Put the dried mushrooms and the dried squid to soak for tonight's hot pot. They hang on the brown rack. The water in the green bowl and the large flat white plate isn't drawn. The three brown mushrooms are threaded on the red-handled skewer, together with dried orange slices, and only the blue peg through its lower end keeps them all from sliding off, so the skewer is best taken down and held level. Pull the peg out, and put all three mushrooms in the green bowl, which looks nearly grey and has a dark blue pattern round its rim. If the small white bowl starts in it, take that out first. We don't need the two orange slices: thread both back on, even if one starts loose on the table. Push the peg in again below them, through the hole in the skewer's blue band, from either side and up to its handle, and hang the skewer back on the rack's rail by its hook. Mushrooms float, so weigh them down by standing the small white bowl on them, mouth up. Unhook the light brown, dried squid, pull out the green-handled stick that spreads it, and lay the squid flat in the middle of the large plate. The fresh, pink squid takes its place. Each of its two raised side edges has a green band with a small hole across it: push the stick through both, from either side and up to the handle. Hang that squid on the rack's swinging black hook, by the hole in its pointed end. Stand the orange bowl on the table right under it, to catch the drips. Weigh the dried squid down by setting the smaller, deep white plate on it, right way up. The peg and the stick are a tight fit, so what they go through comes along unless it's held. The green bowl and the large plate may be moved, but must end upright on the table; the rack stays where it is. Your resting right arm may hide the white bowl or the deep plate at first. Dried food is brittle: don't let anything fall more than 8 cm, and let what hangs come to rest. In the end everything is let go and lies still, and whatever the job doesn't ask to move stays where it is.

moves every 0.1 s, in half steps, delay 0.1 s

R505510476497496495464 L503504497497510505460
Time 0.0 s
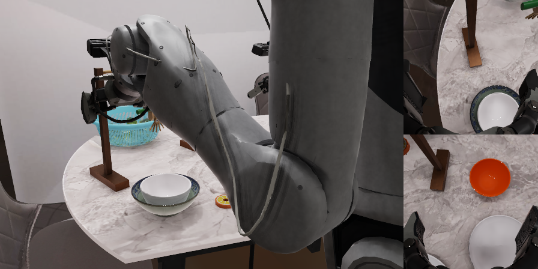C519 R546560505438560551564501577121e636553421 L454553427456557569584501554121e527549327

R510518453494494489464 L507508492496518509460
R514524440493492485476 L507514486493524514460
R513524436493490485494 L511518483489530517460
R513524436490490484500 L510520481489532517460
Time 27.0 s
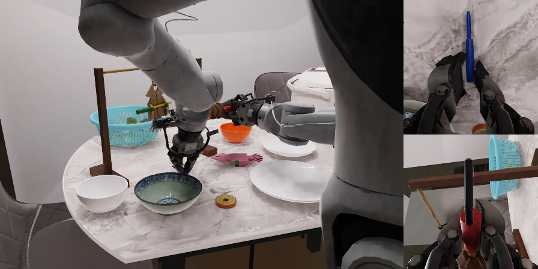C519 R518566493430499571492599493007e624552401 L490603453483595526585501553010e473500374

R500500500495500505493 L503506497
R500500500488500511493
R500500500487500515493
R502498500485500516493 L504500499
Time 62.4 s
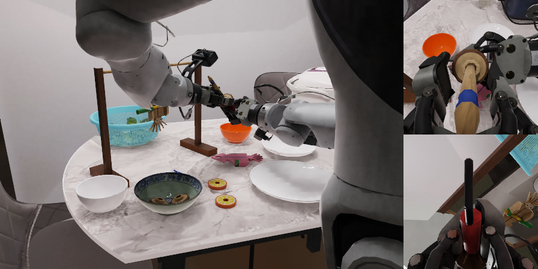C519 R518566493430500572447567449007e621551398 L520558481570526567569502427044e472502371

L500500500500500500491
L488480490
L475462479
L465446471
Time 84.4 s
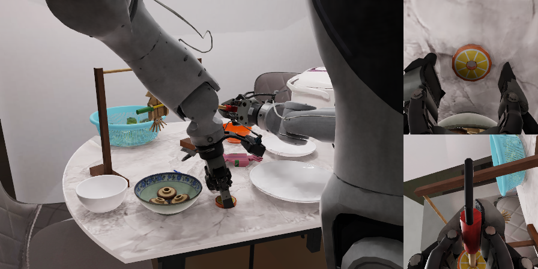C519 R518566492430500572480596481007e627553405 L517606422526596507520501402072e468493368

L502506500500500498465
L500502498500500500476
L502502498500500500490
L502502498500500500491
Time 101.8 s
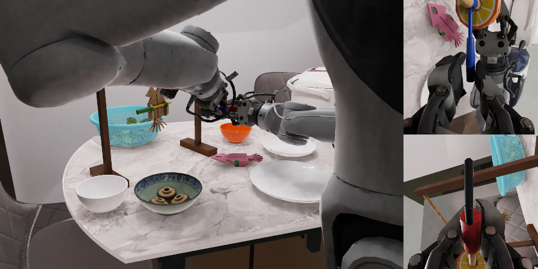C519 R518566492430500572480596481007e627553405 L515558453527558577545422543010e467509332

L492498510
L490498510
L491498508
L492500510
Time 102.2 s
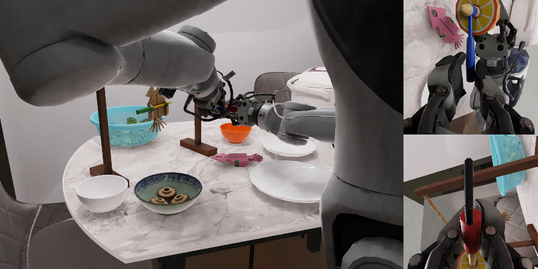C519 R518566492430500572480596481007e627553405 L514558455527558577545422543010e466509333

L490500510
L491498508
L490498508
L488498511
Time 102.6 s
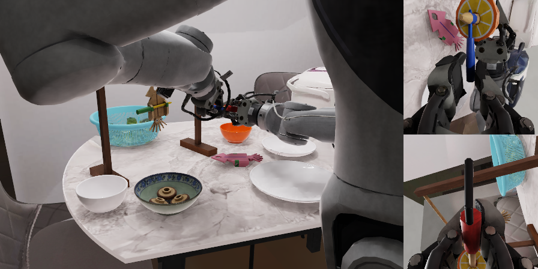C519 R518566492430500572480596481007e627553405 L513558456528558576545422543010e466509334

L490500510
L488500511
L488500511
L490500508
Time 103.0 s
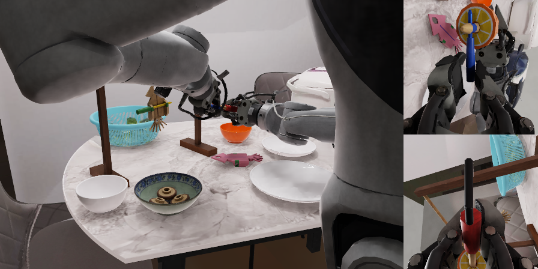C519 R518566492430500572480596481007e627553405 L511558458528558577545422543010e466509335

L493500506
L497500503
hold
hold
L497500503
hold
hold
L500500500
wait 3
L500500500500500500521
L500500500500500500521
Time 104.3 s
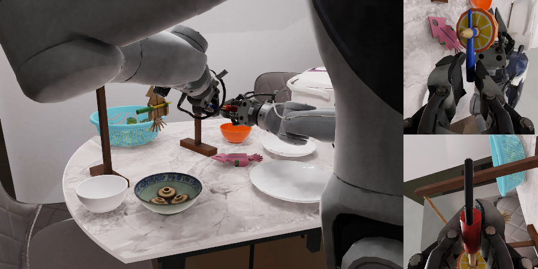C519 R518566492430500572480596481007e627553405 L511558459527558577545422543012e466509335

L502500500500500500516
R503500503
R503500503 L503502497
L503502497
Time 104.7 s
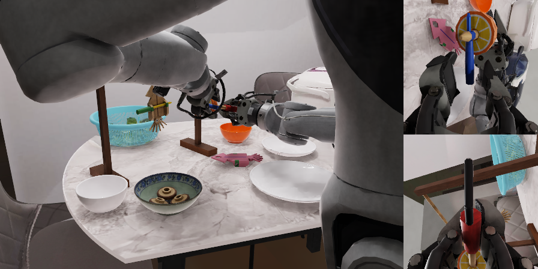C519 R517565492430500571480596481007e627553405 L510558459527558577545422543029e466508335

hold
L496488480
L488474464
L480464453
L479462451
R494496501509500492493 L468484458496500501511
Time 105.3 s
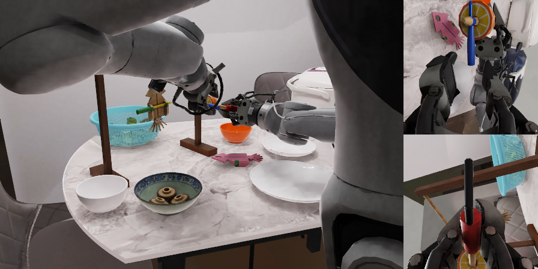C519 R518565492430500572480596481007e627553405 L509554453527558577545422543029e465505329

R490492500515500484493 L456508467490500502511
R482486500520498479493 L446520469488498503507
R478484501526500476493 L444522467486496503500
R476480501527500474493 L443522465486496503500
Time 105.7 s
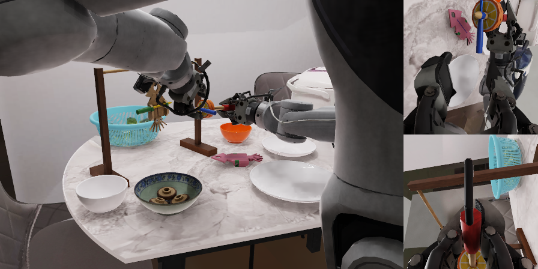C519 R516564493431500572492599492007e626553407 L500554444527564572546425548040e465500321

R475482499525498472493 L443522465488496503500
R478480501527498474493 L441524466488496503500e505492476
R478478501527500476493 L443524465486498503500e504494481
R478482501527500474493 L443524465486498501500
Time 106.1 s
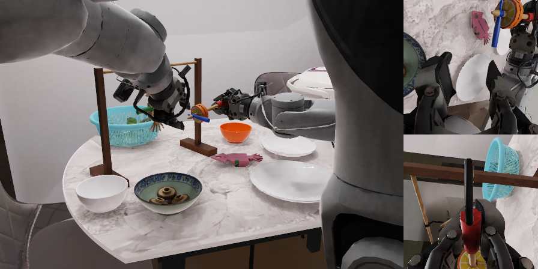C519 R512561493431501572513599511007e625554411 L490559437525570566546431556040e465497317

R476482501527500472493 L441522466486496503500
R476482501527500472493e485502517 L439520466486496503500
R475480499527498474493 L443522465486498503500
R475484499525498474493 L441524466488496503500
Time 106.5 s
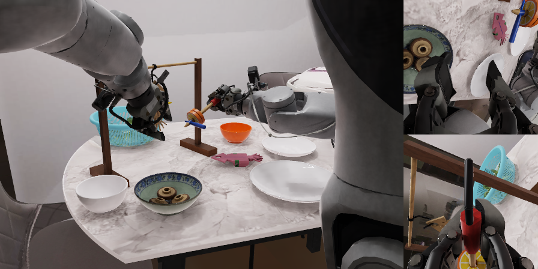C519 R508558494431501573533590529007e623554416 L479564429524577559546438563040e465494314

R476482501527498474493 L444522467488496503500
R478482501527500474493 L443522465486498503500
R478482501527500474493 L443520465486498503500
R475482499527498472493 L441522466488496503500
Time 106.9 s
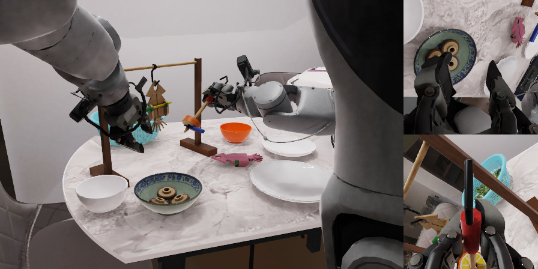C519 R504555494432501573549575544007e621554421 L469569422522583552546445569040e465493314

R476482501527498472493 L441522466488496503500
R476480501527500474493 L443522465486498503500
R476482501529500473494 L443522465486498503500e501510504
R475482499529498471493 L446522467488498503500e501512504
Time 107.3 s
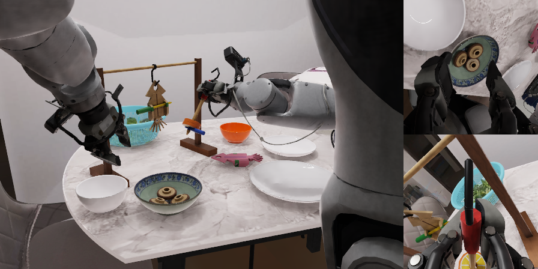C519 R500552494433501574563554556007e618553428 L458574414520588543546453575040e465492314

R478482501527498472493 L446524467488496503500
R478480501527500474493e482492529 L446522467486498503500
R476482501529500471493e480492523 L446522467486498503500
R476484501525500472493 L446520469488498503500
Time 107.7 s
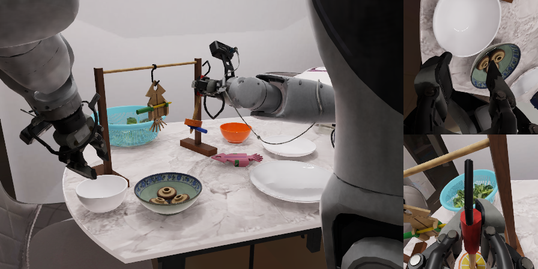C519 R496549495433501574572527564007e615551435 L447579407518592535546461580040e465494315

R476480501525500474493 L446522467488498503500
R468482515522498479493 L465512481492498502500
R459488529519498484493e460488513 L489502496
R459490539510500492493e454492498
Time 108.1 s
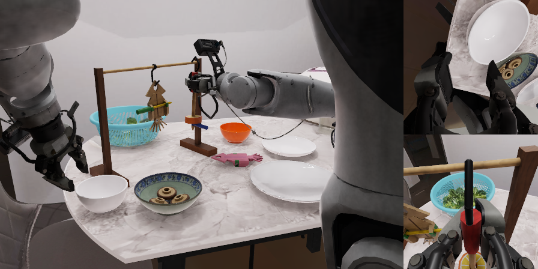C519 R490547496433501574574504567007e611549441 L439583402516594529545467583040e464494318

R464498534
R469496529
R478496521
R485504514
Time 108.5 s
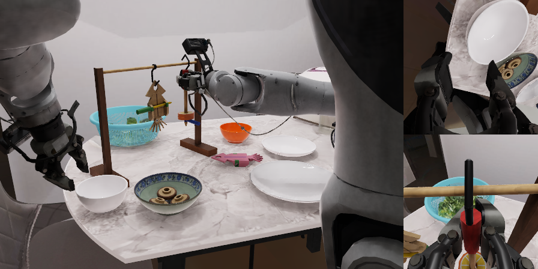C519 R484546503433501574574501567007e604547442 L439582402516594529545467583040e464494318

R488510511
R491514508e486500485
R495506505e491502486
R498510500
